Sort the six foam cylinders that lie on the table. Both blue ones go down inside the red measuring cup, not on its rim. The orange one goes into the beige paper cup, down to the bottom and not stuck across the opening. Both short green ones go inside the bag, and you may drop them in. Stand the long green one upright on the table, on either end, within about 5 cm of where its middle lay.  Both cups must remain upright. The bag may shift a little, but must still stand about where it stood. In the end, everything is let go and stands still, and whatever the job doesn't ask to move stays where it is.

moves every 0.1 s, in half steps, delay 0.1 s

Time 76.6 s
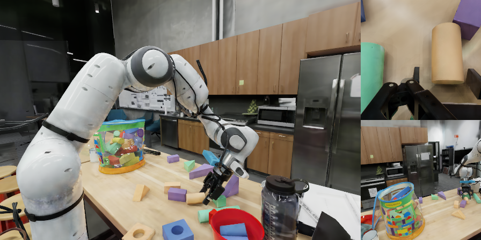C509 R518612414438578491491504599066e473486382

R491506511510502498500
R491506511510502498500
R491506511510502498500
R492504508508502497500
R494498504505502498500
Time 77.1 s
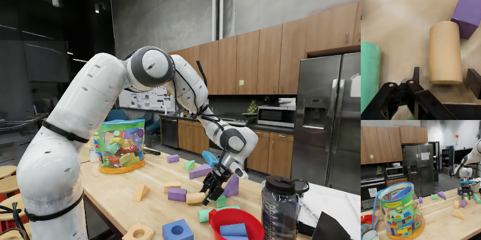C509 R518614416439579493491502600066e473486381

R496494500
R498492499
R501494498
hold
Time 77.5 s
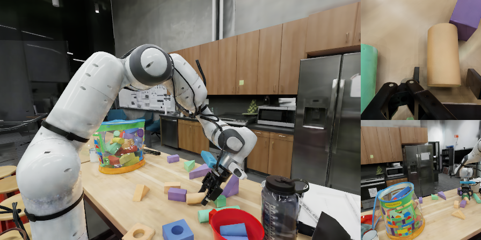C509 R517613416440580495492501600066e472485381

hold
hold
hold
hold
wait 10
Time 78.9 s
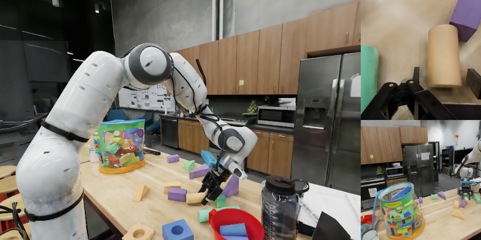C509 R517613416439579495492500600066e472485380

hold
hold
hold
R502498501500498500460
R502498501500498500460
